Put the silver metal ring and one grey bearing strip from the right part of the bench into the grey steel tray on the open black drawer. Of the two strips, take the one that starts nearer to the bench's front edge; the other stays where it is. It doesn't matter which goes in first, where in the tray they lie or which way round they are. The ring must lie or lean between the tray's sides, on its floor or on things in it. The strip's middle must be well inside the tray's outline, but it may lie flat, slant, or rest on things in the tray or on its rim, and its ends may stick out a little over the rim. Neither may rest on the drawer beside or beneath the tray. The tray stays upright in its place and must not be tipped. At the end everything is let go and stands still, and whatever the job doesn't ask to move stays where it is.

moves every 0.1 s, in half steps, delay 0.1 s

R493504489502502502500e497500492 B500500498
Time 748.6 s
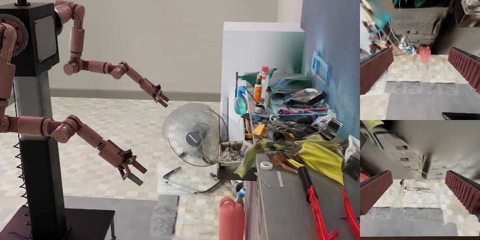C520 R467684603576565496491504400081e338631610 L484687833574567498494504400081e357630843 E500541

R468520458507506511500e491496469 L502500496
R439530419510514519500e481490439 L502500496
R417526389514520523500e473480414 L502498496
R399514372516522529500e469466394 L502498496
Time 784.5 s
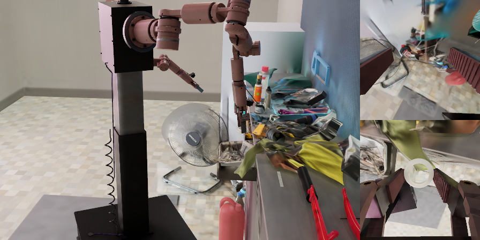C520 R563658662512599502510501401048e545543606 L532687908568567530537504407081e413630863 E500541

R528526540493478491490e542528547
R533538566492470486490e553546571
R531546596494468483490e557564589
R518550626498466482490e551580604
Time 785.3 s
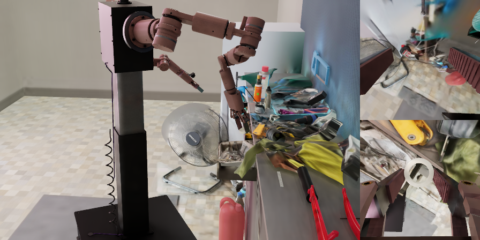C520 R570674704534594510546493412048e559569638 L532687908568567530537504407081e413630863 E500541

R458518608512490496490e487562564
R472510564509494499490e491536537
R487504523e496512511
hold
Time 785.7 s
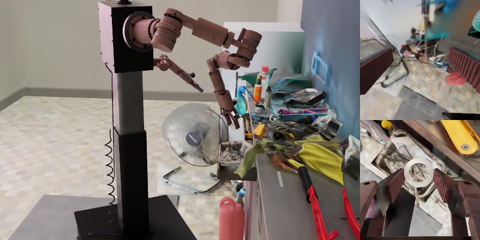C520 R563677723535592520552498415048e558580651 L532687908568567530537504407081e413630863 E500541

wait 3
R502508505e499506504
R507530515e492520510
R514560524502502501490e486534516
R518584526504504501490e480546520
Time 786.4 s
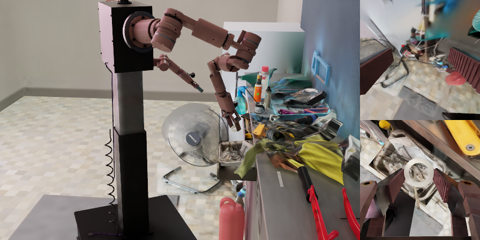C520 R565682725536591520551498414048e557584652 L532687908568567530537504407081e413630863 E500541

R520600520e473554522
R515606512e468556524
R510604502498498499490e466554524
R505594491e465548519
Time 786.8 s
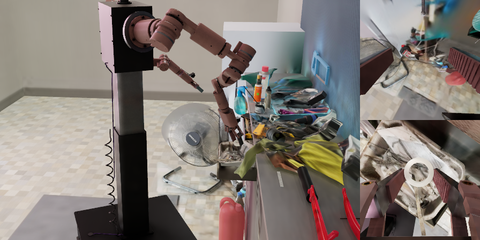C520 R569703729536591521550500414048e551594657 L532687908568567530537504407081e413630863 E500541

R500574487496498500490e471538515
R497544490e481524512
R497516497e492508505
hold
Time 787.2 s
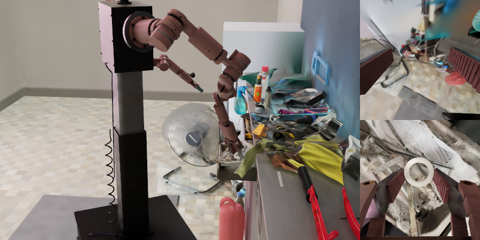C520 R569716727536592519551498414048e546601660 L532687908568567530537504407081e413630863 E500541

hold
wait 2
R499502502
R501504503
R502506501
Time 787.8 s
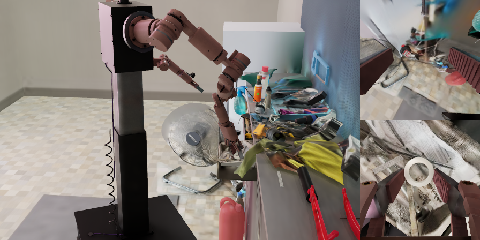C520 R570717727536591519551498414048e546601660 L532687908568567530537504407081e413630863 E500541

R503506499
R502504501
R502504501
R502504501
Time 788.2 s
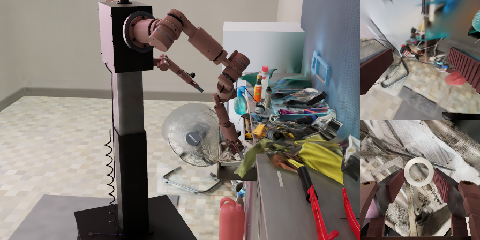C520 R570717728536591519551498414048e545602660 L532687908568567530537504407081e413630863 E500541

R502506501
R502506501
R502504501
R502504501
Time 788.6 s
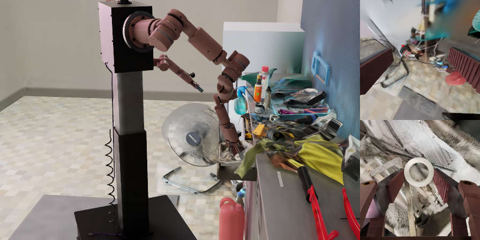C520 R571718728536591519551498414048e545602661 L532687908568567530537504407081e413630863 E500541

R502504501
R502506501
R502506501
R502504501
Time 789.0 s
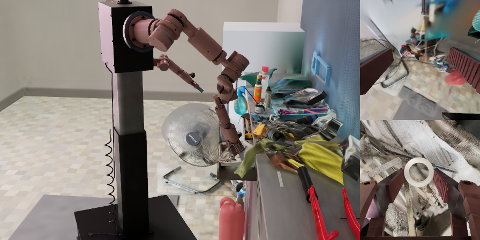C520 R571719728536591519551498414048e545602661 L532687908568567530537504407081e413630863 E500541

R502504501
R502506501
R500506500
R500504500
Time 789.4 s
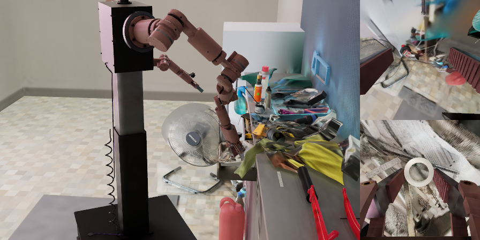C520 R572720728536591519551498414048e544603662 L532687908568567530537504407081e413630863 E500541

R502504501
R504504501
R502506501
R502506501
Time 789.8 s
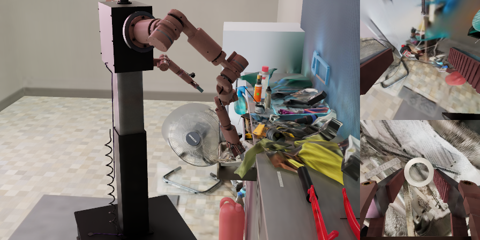C520 R572721728536591519551498414047e544603662 L532687908568567530537504407081e413630863 E500541

R502504501
R500504500
R502504501
R502506501
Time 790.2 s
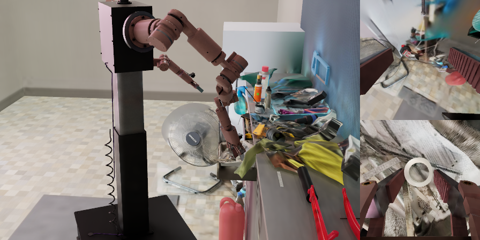C520 R572722728536591519551498414047e543604663 L532687908568567530537504407081e413630863 E500541

R502506501
R500500500
R500500500
hold
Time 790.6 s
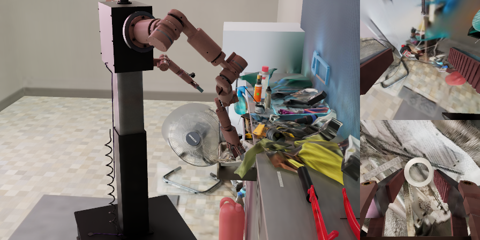C520 R572722729536591519552498414047e543604663 L532687908568567530537504407081e413630863 E500541

hold
R500500500500500500514
R500500500500500500513
R500502500500500500510
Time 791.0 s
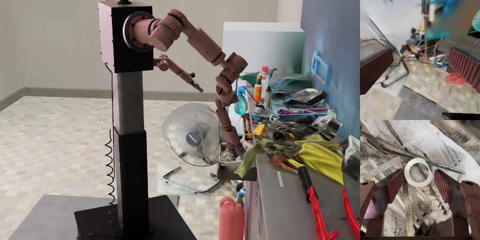C520 R573722729536591519552498414053e543604663 L532687908568567530537504407081e413630863 E500541

hold
hold
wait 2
R486460493
R469420484
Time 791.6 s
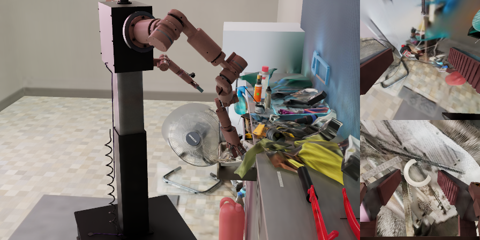C520 R571721729535592519552498414059e544603662 L532687908568567530537504407081e413630863 E500541

R471410487500498500508
R473410486500500500508
R473408486501500498520
R471410485501498498516
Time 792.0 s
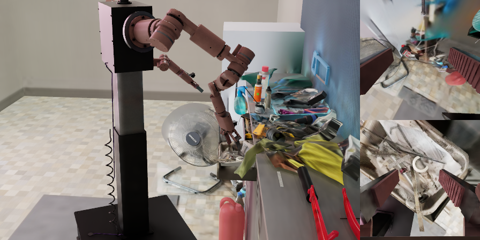C520 R564702726535592519552498414067e551595656 L532687908568567530537504407081e413630863 E500541

R485450494502500501511
R500490500
hold
hold
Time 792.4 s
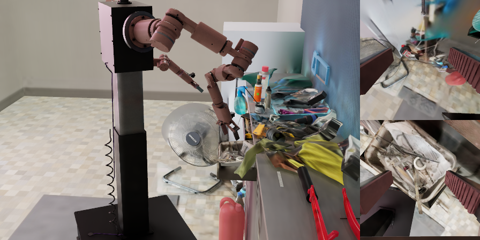C520 R561693724535591520552498415080e554590653 L532687908568567530537504407081e413630863 E500541

hold
hold
hold
hold
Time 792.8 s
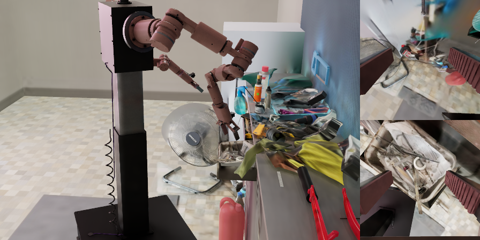C520 R561693724535591520552498415080e554590653 L532687908568567530537504407081e413630863 E500541

hold
hold
hold
hold
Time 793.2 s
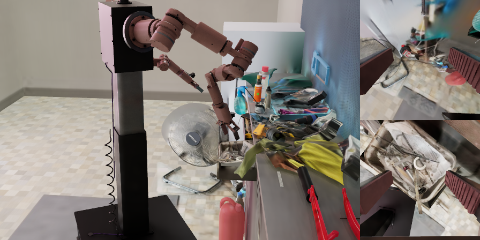C520 R561693724535591520552498415080e554590653 L532687908568567530537504407081e413630863 E500541

hold
hold
hold
hold
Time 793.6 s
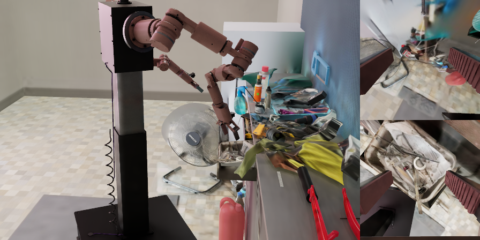C520 R561693724535591520552498415080e554590653 L532687908568567530537504407081e413630863 E500541

done
